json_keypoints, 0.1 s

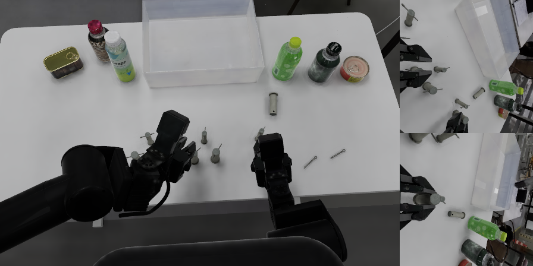R 425 -156 75, 83 0 -55, 12 -97 19, 20. L 405 43 121, 61 -36 -71, -50 -87 1, 16. Camera 143 11 846, 38 0 -93, 1 -100 0
{"right": {"points": [324.9, -155.9, 141.1, 422.5, -136.7, 71.1, 427.3, -175.2, 78.5]}, "left": {"points": [331.5, 87.0, 205.8, 395.6, 28.0, 121.3, 413.5, 59.0, 120.9]}}

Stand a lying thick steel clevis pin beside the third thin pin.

{"right": {"points": [312.5, -141.6, 129.5, 413.1, -132.0, 64.1, 413.9, -151.9, 65.4]}, "left": {"points": [331.6, 86.9, 205.8, 395.3, 27.3, 121.3, 414.0, 59.5, 120.9]}}
